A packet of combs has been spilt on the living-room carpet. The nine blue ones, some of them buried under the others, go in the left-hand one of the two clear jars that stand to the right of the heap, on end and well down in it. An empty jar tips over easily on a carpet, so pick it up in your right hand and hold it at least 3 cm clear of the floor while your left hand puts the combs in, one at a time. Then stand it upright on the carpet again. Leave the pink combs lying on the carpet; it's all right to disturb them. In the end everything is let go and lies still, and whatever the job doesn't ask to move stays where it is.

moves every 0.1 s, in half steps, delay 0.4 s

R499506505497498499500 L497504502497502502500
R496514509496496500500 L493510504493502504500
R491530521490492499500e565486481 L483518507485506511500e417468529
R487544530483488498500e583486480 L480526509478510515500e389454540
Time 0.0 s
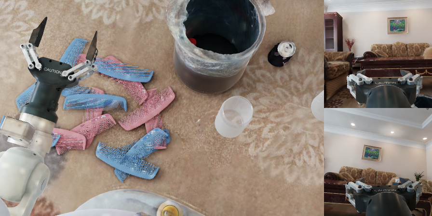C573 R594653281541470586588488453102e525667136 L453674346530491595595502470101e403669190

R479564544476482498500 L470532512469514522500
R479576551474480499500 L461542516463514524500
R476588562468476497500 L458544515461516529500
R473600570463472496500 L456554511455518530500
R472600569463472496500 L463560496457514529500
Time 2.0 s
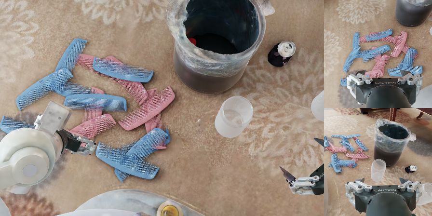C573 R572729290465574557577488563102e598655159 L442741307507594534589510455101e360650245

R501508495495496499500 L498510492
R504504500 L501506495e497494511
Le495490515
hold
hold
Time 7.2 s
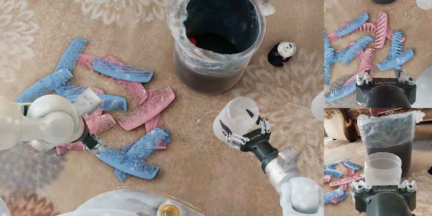C573 R546774327457543579590517540087e564695193 L451762310512599506567497426067e370643289

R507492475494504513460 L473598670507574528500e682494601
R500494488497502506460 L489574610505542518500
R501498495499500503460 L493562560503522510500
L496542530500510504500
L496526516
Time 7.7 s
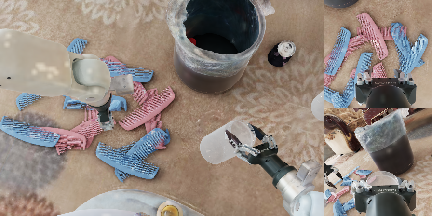C573 R547767317449539577583546532084e566693185 L458784334500600496511496401066e402638322

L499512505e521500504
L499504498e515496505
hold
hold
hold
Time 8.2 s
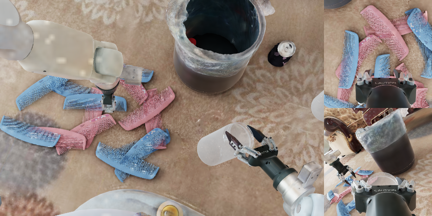C573 R546767316448538577582548531083e566692184 L457795347494600498496498400066e419643327

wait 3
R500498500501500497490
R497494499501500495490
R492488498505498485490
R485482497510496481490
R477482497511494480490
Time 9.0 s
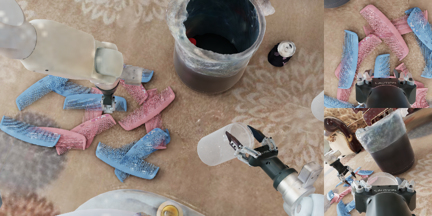C573 R547767315448538577582548531083e566692183 L457795347493600498495498400066e421642328

R475486496512494477490
R475492496512494477490
R472492495512494477490
R475496496512496477490
R472496495512494477490
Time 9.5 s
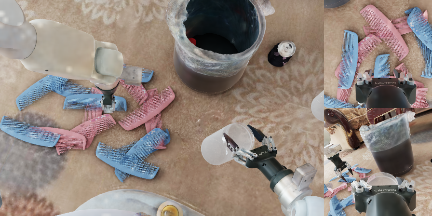C573 R545765315453541578588533535083e565691179 L457795347493600498495498400066e421642328

R474498494511494480490
R475496496511496480490
R481498495508496486490
R480494498505496493490
R492496502
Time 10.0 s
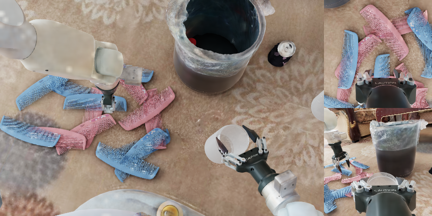C573 R541766313460543581591507542083e564690175 L457795347493600498495498400066e421642328

R492494502
R494496501
R494496501
R494496501
R497496502
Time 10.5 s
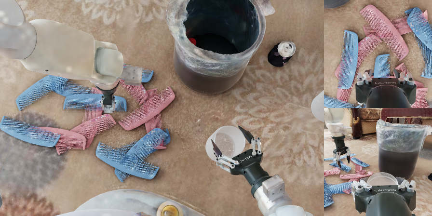C573 R539766312462544581590498543083e564690173 L457795347493600498495498400066e421642328

R498496501
hold
hold
hold
hold
R500504500
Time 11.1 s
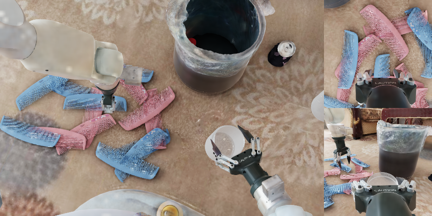C573 R538766313461543582590498544083e563690173 L457795347493600498495498400066e421642328

R500506500
R500508500
R500506500
R501506502
R501506502
R501506502
R501508502
R500500500
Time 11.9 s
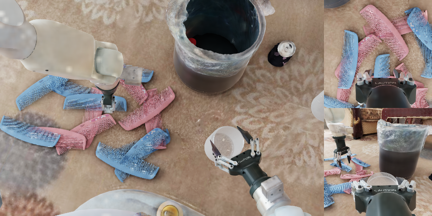C573 R538767312461543582590498544083e563690173 L457795347493600498495498400066e421642328

R500500500
hold
hold
hold
R501500502500500500519
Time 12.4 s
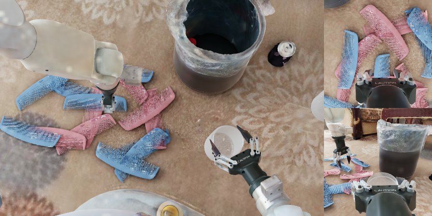C573 R538767313461543582590498544083e563690174 L457795347493600498495498400066e421642328

R500500500500500500519
R500500500500500500516
R500500500500500500506
hold
hold
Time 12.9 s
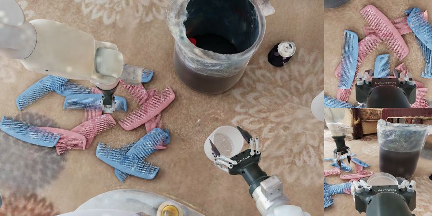C573 R538767313461543582590498544090e563690174 L457795347493600498495498400066e421642328

hold
R500510500
R502520499
R502542499
R501556497
R501566495
R503568494
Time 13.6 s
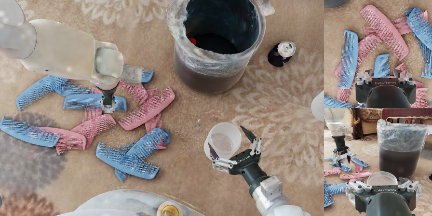C573 R538768313461543582590498544101e563691174 L457795347493600498495498400066e421642328

R502552496
R500536496
R499518498498500501460
R499508498498500501460
R499502498500500500460
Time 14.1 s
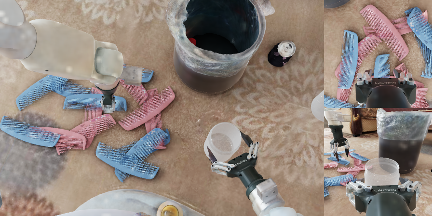C573 R538781313461543582590498544101e561693181 L457795347493600498495498400066e421642328

R499500498500500500460
R499500498500500500460
R499500498500500500460
R500500500
hold
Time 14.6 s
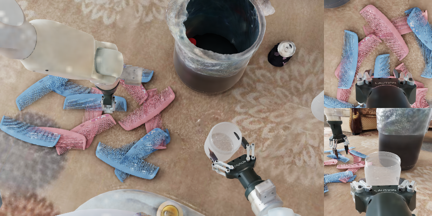C573 R538784312461543582590498544086e560694183 L457795347493600498495498400066e421642328

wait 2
R500492500
R500484500
R503466501498500504490
R509452504496502509490
R518450508493504520490
R523458508489506529490
R530466508487506533490
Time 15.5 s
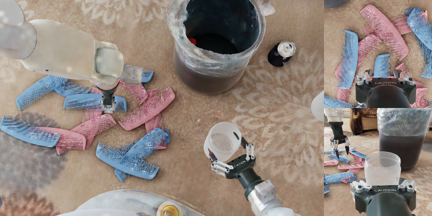C573 R538782312461544581590499544086e560694181 L457795347493600498495498400066e421642328

R534466511486506536490
R536470511485508534490
R535474510485508534490
R523480508489504525490
R520488507494504513490
